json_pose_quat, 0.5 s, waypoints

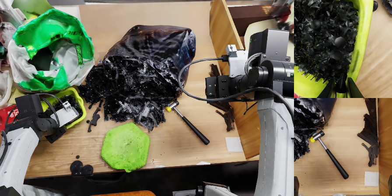R 278 -272 305, 46 -1 -89, -2 -100 0, 98. L 305 297 87, 40 6 -91, -73 -58 -36, 14. Camera 15 -33 774, 48 -3 -88, -8 -100 -2
{"right": {"position": [0.278, -0.272, 0.305], "rotation": [0.003, 0.971, -0.011, 0.239], "gripper": 0.098}, "left": {"position": [0.305, 0.297, 0.087], "rotation": [0.120, -0.872, 0.443, -0.171], "gripper": 0.014}}

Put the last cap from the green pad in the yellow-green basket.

{"left": {"position": [0.345, 0.350, 0.063], "rotation": [0.125, -0.833, 0.499, -0.205], "gripper": 0.012}}
